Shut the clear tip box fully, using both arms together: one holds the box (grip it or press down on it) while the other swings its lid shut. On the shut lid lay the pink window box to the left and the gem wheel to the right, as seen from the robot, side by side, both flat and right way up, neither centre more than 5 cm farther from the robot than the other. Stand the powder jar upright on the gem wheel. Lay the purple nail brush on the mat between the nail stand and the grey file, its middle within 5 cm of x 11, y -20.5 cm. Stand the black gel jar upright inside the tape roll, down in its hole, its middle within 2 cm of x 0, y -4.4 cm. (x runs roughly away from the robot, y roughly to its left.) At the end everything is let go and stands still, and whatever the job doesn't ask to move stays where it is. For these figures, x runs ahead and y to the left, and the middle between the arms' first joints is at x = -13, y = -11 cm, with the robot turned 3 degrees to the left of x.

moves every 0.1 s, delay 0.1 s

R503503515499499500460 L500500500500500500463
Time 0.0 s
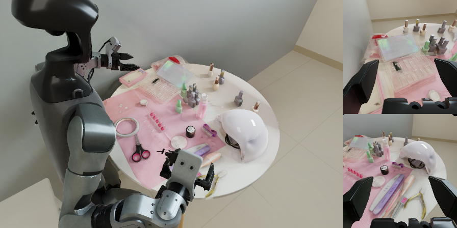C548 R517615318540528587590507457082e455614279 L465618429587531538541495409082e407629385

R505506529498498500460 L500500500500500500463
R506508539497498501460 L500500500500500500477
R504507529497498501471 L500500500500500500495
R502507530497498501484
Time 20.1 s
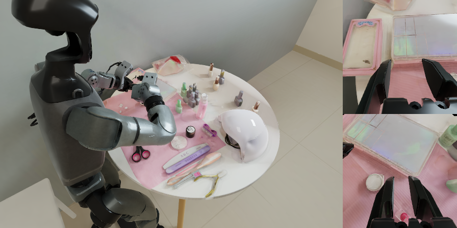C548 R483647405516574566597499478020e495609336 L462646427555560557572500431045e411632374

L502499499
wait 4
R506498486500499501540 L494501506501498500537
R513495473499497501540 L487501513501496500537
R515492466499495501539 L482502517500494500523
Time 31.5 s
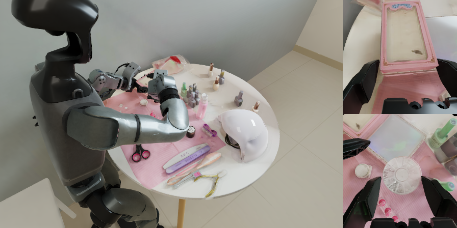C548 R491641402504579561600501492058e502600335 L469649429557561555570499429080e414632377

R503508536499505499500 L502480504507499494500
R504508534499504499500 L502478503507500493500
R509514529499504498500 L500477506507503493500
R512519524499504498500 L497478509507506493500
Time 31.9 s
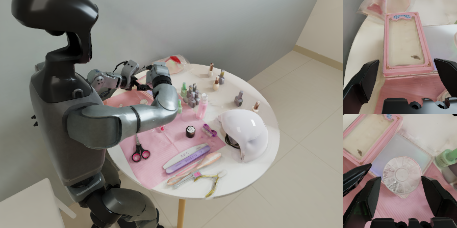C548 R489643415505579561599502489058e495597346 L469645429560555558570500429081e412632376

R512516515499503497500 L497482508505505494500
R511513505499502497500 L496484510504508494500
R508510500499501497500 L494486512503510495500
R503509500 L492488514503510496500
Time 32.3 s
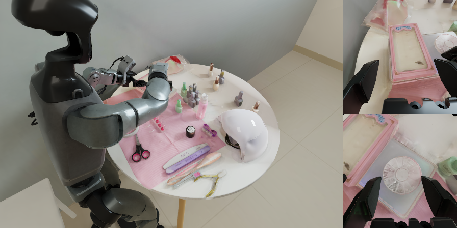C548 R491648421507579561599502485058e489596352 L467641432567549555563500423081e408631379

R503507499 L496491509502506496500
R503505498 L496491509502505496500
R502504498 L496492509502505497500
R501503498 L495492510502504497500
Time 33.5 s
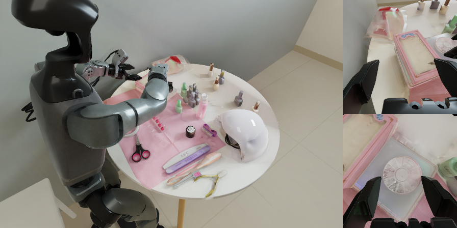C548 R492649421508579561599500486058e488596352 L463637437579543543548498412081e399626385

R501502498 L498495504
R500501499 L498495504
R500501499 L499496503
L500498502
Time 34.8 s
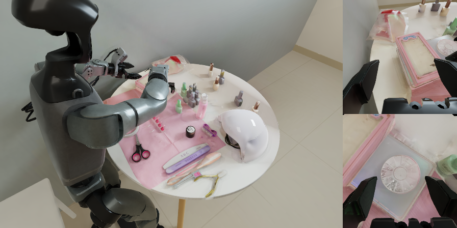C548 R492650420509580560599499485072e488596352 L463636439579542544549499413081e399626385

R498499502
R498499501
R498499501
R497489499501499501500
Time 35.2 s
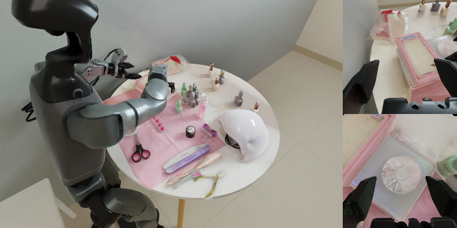C548 R492650420509580560599500485073e488596352 L463636439579542544549499413081e399626385

R497479498
R483479490501497501500
R471484484501495501500
R473488487502495501500
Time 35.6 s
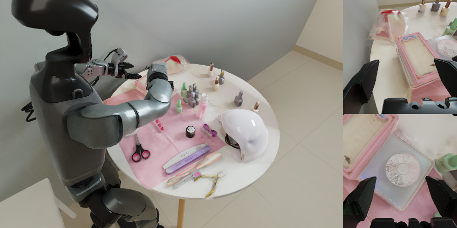C548 R490646417509580559599499487073e491596350 L463636439579542544549499413081e399626385

R473490488502494502500
R475493487502495501500
R476495486502496501500
R484494492502498502500
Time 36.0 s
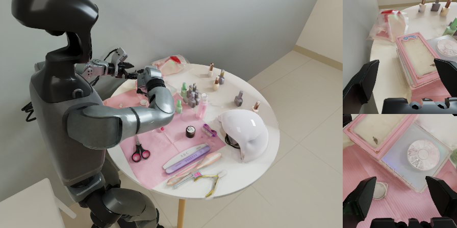C548 R480646411504581559600499494073e494601345 L463636439579542544549499413081e399626385

R488494494502499502500
R489496495502499501500
R488497494502498501500
R491497495
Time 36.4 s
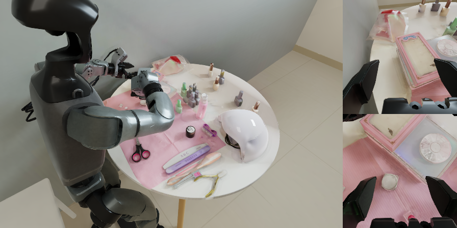C548 R476646408503580560600499497073e494604343 L463636439579542544549499413081e399626385

R492498496
R493498497501499502500
R493497497
R493497497
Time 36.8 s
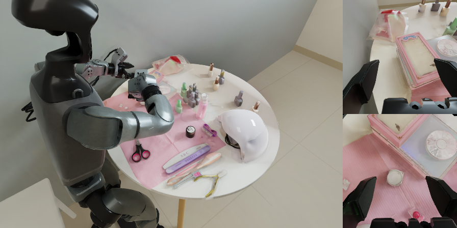C548 R473646406502580560600499499073e493605342 L463636439579542544549499413081e399626385

R494498497
R495498498501500501500
R497497499
R498497500
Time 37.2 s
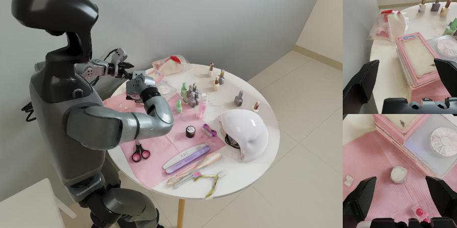C548 R472646405501580560600499499073e493606342 L463636439579542544549499413081e399626385

R498497501
R499497501
R499497501
R499497501
R499497501
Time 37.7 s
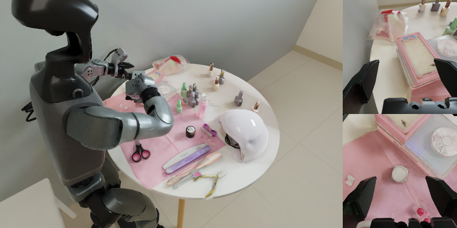C548 R471646405501580560600499500073e493606342 L463636439579542544549499413081e399626385

R500497502
R500498501
hold
hold
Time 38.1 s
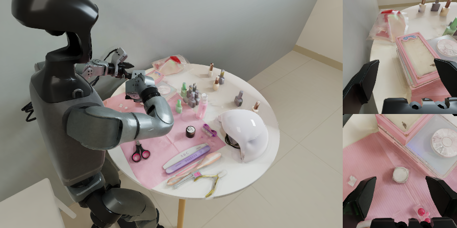C548 R471645405500580561600500499073e493606342 L463636439579542544549499413081e399626385

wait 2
R501507503500503500494
R501513506500506500494
R502517507500508499488
R503515506500507498488
R503511504500505498488
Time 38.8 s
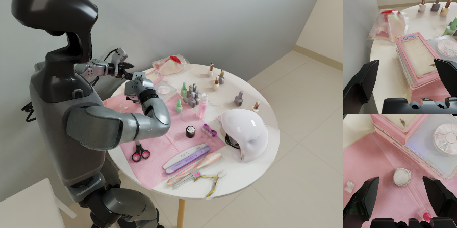C548 R470649407503580560600502493061e491608342 L463636439579542544549499413081e399626385

R503509503500503498490
R502509502500501498493
R501509501
R500509501
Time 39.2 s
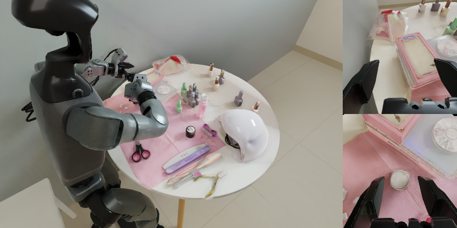C548 R471652408506580560599501488048e489609343 L463636439579542544549499413081e399626385

R499508501
R499507501
R499504500
R500503500
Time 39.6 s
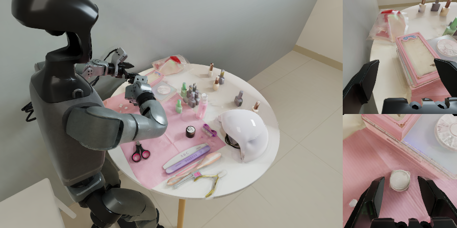C548 R472654408507580560599500488048e489609342 L463636439579542544549499413081e399626385

R499502500
hold
hold
hold
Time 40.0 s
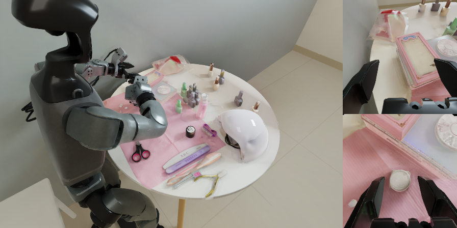C548 R471654408507580560599500488048e489610342 L463636439579542544549499413081e399626385

hold
hold
hold
hold
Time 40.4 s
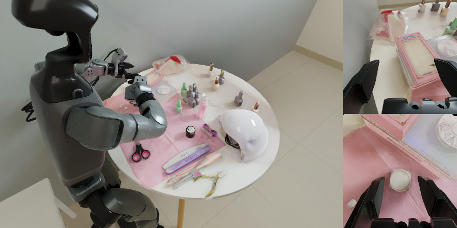C548 R471655408507580560599499489048e489610343 L463636439579542544549499413081e399626385

R500500500500500500494
R500500500500500500494
R500500500500500500488
R500500500500500500488
R500500500500500500488
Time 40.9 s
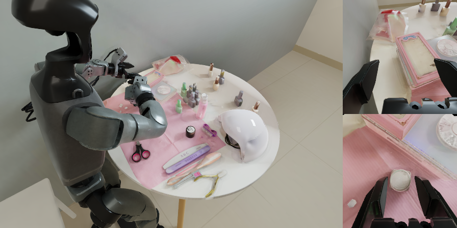C548 R471655408507580560599499489036e489610343 L463636439579542544549499413081e399626385

R500500500500500500488
R500500500500500500489
R500500500500500500490
R500500500500500500494
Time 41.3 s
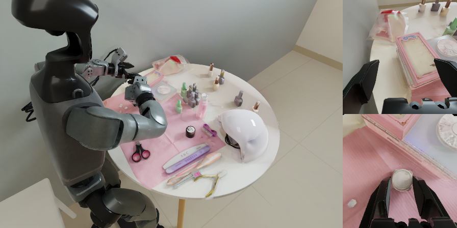C548 R471655408507580560599499489029e489610343 L463636439579542544549499413081e399626385

R500500500500500500494
R500488500500500500494
R500477500500500500504
R502467503
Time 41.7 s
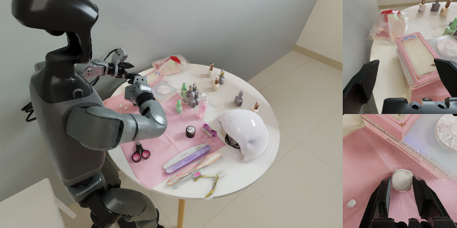C548 R472653408508579560599499489029e489609343 L463636439579542544549499413081e399626385

R506465505
R518473512500501502500
R526481517
R526490516
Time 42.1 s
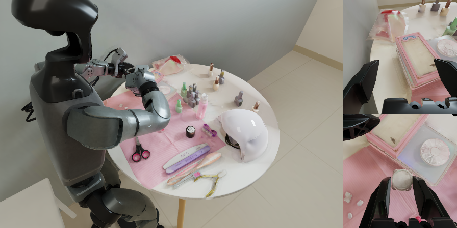C548 R475643411507579561599499489029e491603346 L463636439579542544549499413081e399626385

R529494517499502500500
R530496518
R531497518500503499500
R525503514
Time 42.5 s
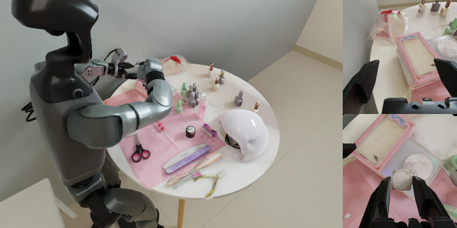C548 R484640417507580560599501488029e492596350 L463636439579542544549499413081e399626385

R522505512
R519505510
R517504508
R515503506
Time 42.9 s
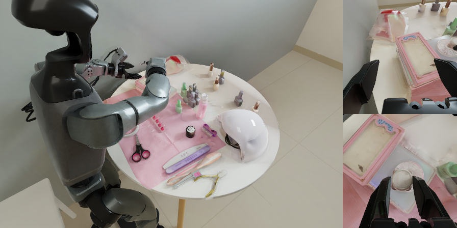C548 R489643421506580560599502487029e489593353 L463636439579542544549499413081e399626385

R512500505
R509500503
R507502502
R505503502
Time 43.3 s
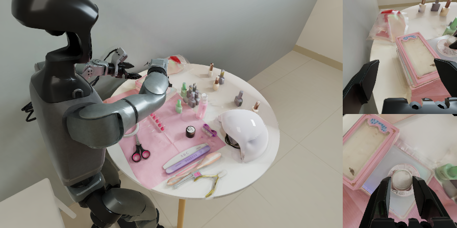C548 R491644423507580560599502487029e487593354 L463636439579542544549499413081e399626385

R505505501
R505504500
R505502500
R505500500
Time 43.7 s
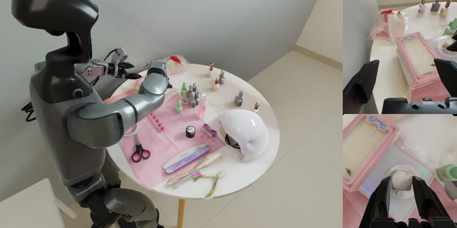C548 R491646423507579560599501487029e487593354 L463636439579542544549499413081e399626385

R505499500
R504499500
R505499500
R504498500
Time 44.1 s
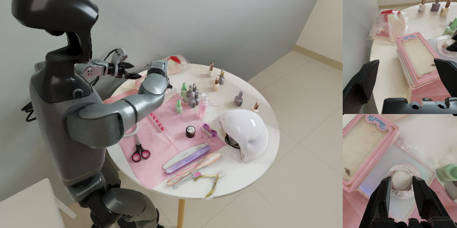C548 R492646423507579560599501487029e486593354 L463636439579542544549499413081e399626385

R503498500
R501498501
hold
hold
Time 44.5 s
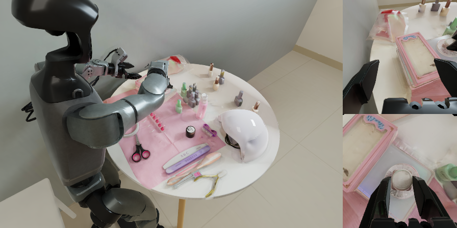C548 R492646423508579560599501487029e487593354 L463636439579542544549499413081e399626385

hold
hold
R500500500500501500540
R500500500500501500540
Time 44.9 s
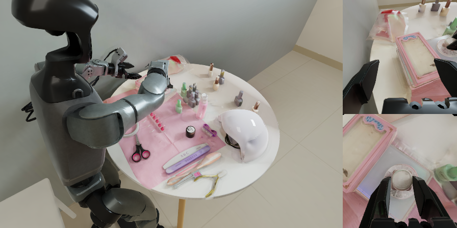C548 R492646423508579560599500487035e486593354 L463636439579542544549499413081e399626385

R499500500500501500537
R498500500500500501518
R498500500500500501507
hold
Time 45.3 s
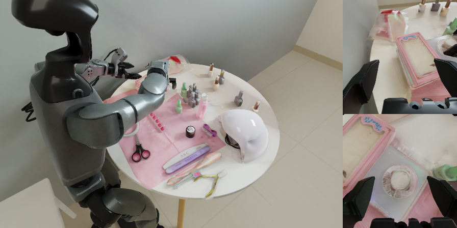C548 R493646423509579560599499486078e487593354 L463636439579542544549499413081e399626385

hold
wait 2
R500490499
R500479498
R505476486499504500500
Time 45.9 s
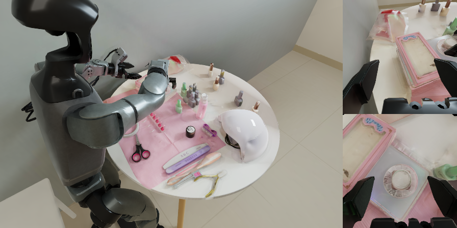C548 R493644423509579560599500486079e488593353 L463636439579542544549499413081e399626385

R510478475499509501500
R512481468499511501500
R503485478500507501500
R507487478500507501500
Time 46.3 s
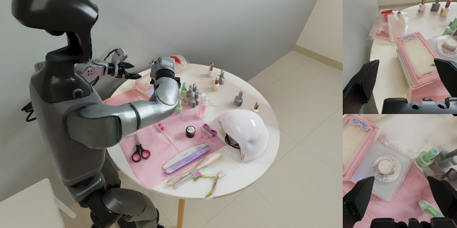C548 R498638414516581557597499474079e496594347 L463636439579542544549499413081e399626385

R513490473500510501500
R520490467499512502500
R511491477500508502500
R513492478500508502500e503514484
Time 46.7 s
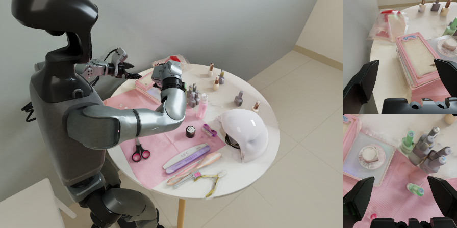C548 R503636404522582553593499463079e500598339 L463636439579542544549499413081e399626385

R518496473500510501500e501517482
R525496468500512501500
R518495477501509500500
R518498478501509501500
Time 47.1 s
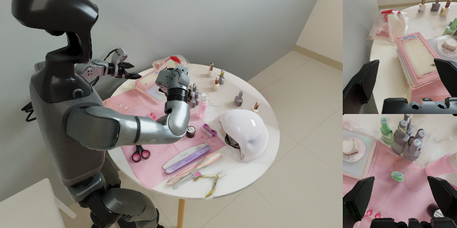C548 R511635393528583548587499451079e502603332 L463636439579542544549499413081e399626385

R521502475500510501500
R527504470500513501500e500512480
R519502479501509501500e497511488
R521504480501510501500
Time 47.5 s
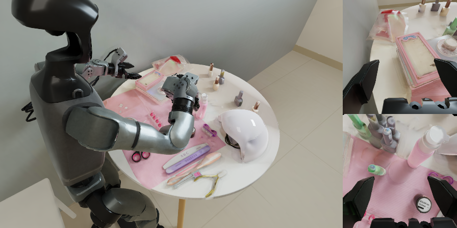C548 R517637384531584544581501441079e503605325 L463636439579542544549499413081e399626385

R528507477499511499500
R530511473499513500500
R524509479499510500500
R521509483500509500500
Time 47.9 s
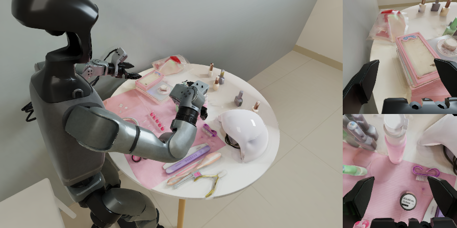C548 R525640377536585539574500433079e503607321 L463636439579542544549499413081e399626385

R520510486500508500500
R519511486499509500500e497504496
R517509489499507500500e497504498
R514507490499506500500
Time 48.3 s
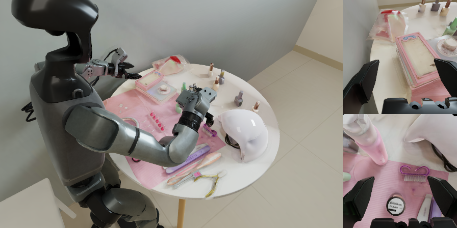C548 R530643373538585536568501426079e503608319 L463636439579542544549499413081e399626385

R512507490499505499500
R509506492499504499500
R509505493500504499500
R509504493499504500500
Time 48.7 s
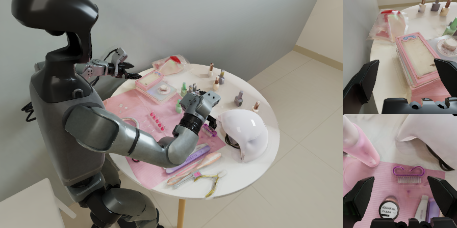C548 R533645372539585534565501424079e502608318 L463636439579542544549499413081e399626385

R509504492499504500500
R509504492499504499500
R508502495
R505502496
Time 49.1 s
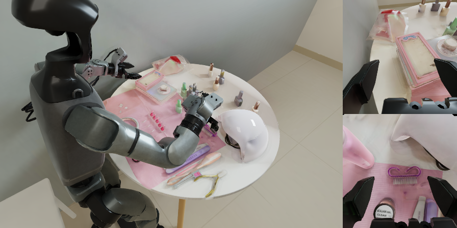C548 R535646370540586533562501422079e502608318 L463636439579542544549499413081e399626385

R504501496
R503501496
R503501496
R503501496
